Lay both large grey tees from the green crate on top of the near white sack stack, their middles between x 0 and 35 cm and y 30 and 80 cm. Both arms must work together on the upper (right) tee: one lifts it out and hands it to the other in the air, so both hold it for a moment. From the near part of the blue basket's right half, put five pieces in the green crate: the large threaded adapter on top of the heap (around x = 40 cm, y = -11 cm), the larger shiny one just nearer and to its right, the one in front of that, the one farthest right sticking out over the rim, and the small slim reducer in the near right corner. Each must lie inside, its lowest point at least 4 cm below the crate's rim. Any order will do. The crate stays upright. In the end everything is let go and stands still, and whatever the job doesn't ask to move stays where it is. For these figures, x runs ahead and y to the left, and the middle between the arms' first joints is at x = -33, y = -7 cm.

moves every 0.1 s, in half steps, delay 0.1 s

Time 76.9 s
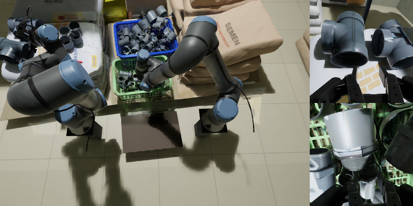C568 R473787413485599501498500400042 L327691419428560535524474594042

hold
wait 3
R502484500
R504470500
R504426500
R504396500
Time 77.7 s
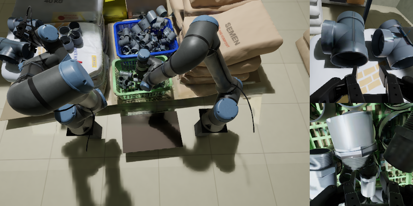C568 R473784413485599500498500400047 L327691419428560535524474594042

R508368507502498498500
R513366515504496494500
R538388551515490485520
R560414581524482476520
R586454609533476466518
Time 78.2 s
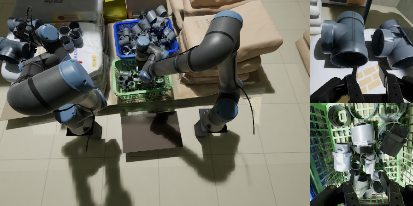C568 R478759418491599505502505400054 L327691419428560535524474594042

R591472619535472463506
R599492624535472461500
R598496626535470461500
R599498624535472461500
R597498624535472461500
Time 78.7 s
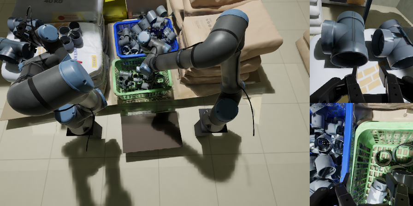C568 R500754445516593533529527408066 L327691419428560535524474594042

R597498624535472461500
R599500624535470461500
R599498624537470461500
R599498622537472461500
R591498614533474462500
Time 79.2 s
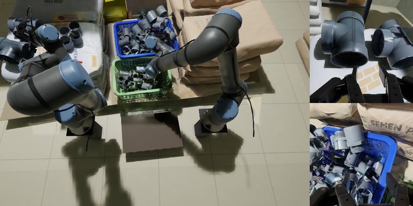C568 R522754474531572563558538428066 L327691419428560535524474594042

R584500605529476466500
R560500575520482475500
R540498551515488483500
R514498521507496492500
R505500510
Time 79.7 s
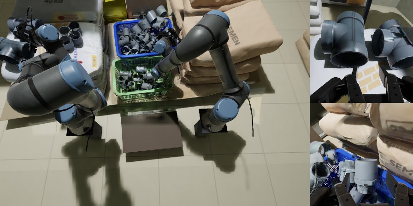C568 R536753492533552579575535445066 L327691419428560535524474594042

hold
hold
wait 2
R503506510
R509514519
R517526535
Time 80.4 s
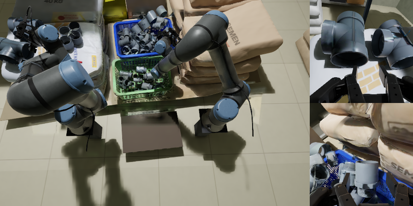C568 R537754494534551579576535445066 L327691419428560535524474594042

R522534546
R520532546
R515526535
R510516525
R508514521
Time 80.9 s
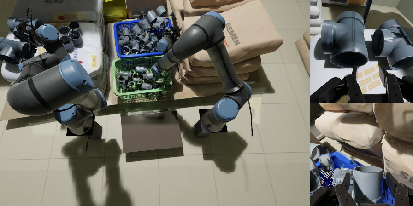C568 R541760502534551579576535445066 L327691419428560535524474594042

R505506510
R502504502
R500500498500500502460
R498498500500500502460
R498498500500500502460
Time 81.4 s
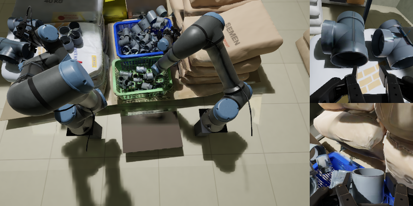C568 R542762504533551579576536445061 L327691419428560535524474594042

R500496500500500500460
R500488500500500500460
R500482500500500500460
R498462500
R494448500
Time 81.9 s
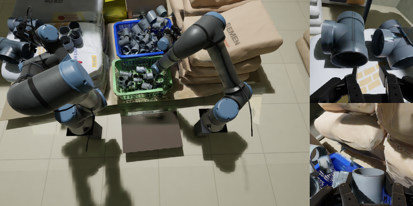C568 R542759504533552579575536445057 L327691419428560535524474594042

R492426499
R490418499
R492430499
R494452500
R498480500
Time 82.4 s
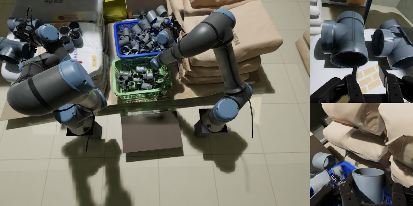C568 R540745504533552579575536445057 L327691419428560535524474594042

R498490500
hold
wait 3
R493500485500504504490
R488500473497508508490
R473502434490518519490
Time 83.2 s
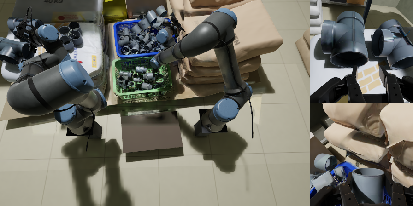C568 R539743503534552578574536444057 L327691419428560535524474594042

R463502409486526527490
R448502376481534537490
R444502365479536540490
R439502357479538542490
R439504357479540542490
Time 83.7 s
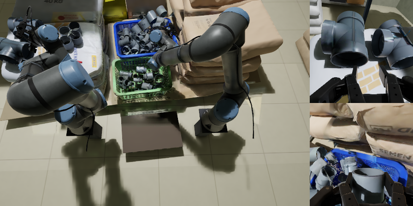C568 R529743479535570563549543424057 L327691419428560535524474594042

R439506357479540540490
R441508357479540542490
R444532365479536538490
R446556375481534537490
R463600411486524525490
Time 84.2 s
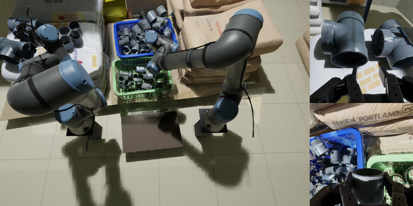C568 R516746447525588540510539408057 L327691419428560535524474594042

R474624444493516517490
R492642477496506506490
R497640490
R502612498
R504584498
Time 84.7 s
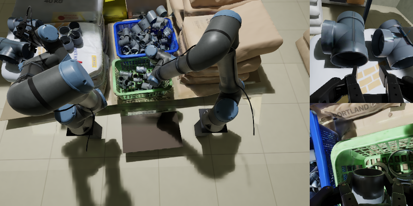C568 R511773438519592533497535406057 L327691419428560535524474594042

R504548498
R504536498
R502520500
R502512500
R502506500500500500514
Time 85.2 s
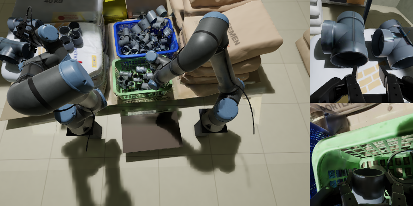C568 R511783438519592533497534406057 L327691419428560535524474594042

R500504500500500500514
R502504500500500500514
R502504498500500498509
hold
hold
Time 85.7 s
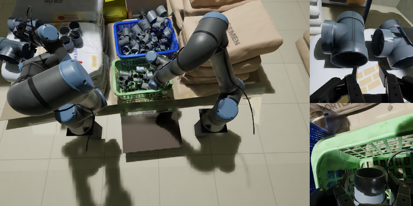C568 R511783438519592533497535406071 L327691419428560535524474594042

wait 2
R500488500
R500474500
R498438500
R498412500
R498380498
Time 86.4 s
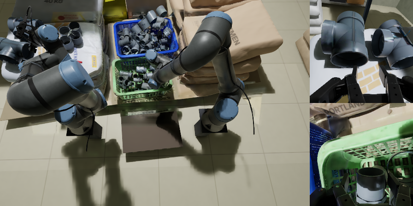C568 R512777438520592533498534406071 L327691419428560535524474594042

R498368496
R499370492
R497384488
R499420488
R497444492
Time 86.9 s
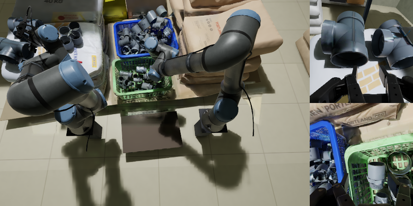C568 R512751436520592533498535406071 L327691419428560535524474594042

R498476496
R498486498
hold
hold
hold
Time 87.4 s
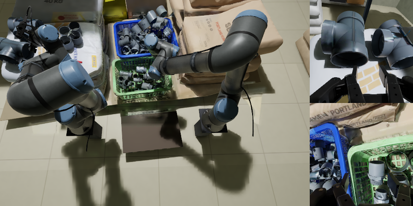C568 R512746435520592533498535406071 L327691419428560535524474594042

hold
hold
hold
hold
hold
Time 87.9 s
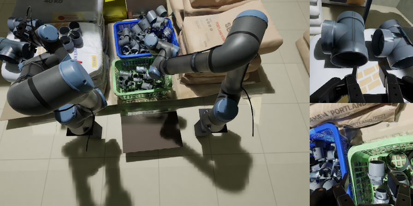C568 R512746435520592534498535406071 L327691419428560535524474594042

hold
hold
hold
hold
hold
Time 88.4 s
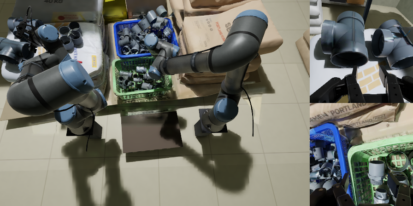C568 R512746435520592534498535406071 L327691419428560535524474594042

done
